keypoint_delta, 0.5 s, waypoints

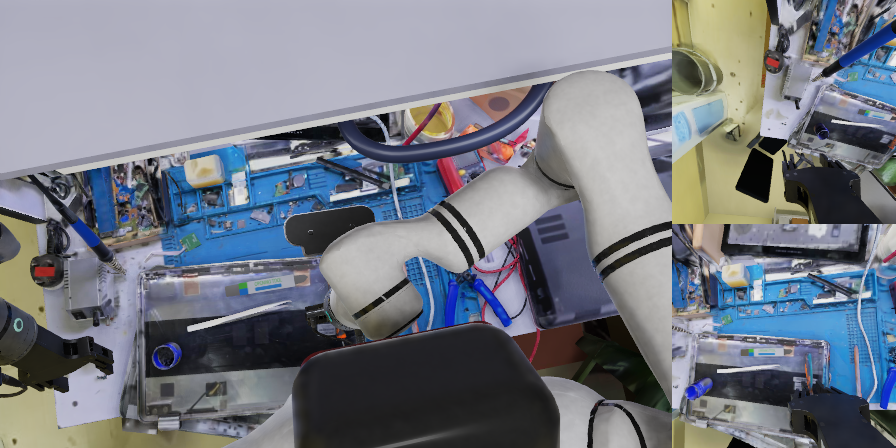R 0 776 -1, -10 99 -6, 98 11 19, 22. L -314 694 -76, 13 92 -36, 93 1 37, 53. Camera 850, 0 99 16, 100 0 0

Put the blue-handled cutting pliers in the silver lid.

R655528513529508498549491470 L500500500504500502496500498
